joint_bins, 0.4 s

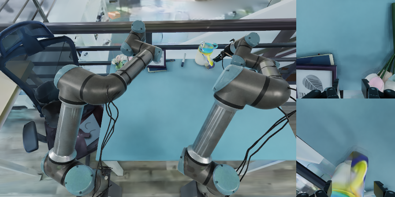R joints 61 -55 81 -136 -66 -69, 796 -473 155, 48 21 -85, -65 73 -19, 77. L joints 62 -47 62 -117 -84 -26, 803 70 142, 24 0 -97, 1 100 0, 45. Camera -99 20 1012, 54 0 -84, 0 -100 0

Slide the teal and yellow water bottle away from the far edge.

128 128 128 128 128 128 226 128 153 88 147 127 127 112
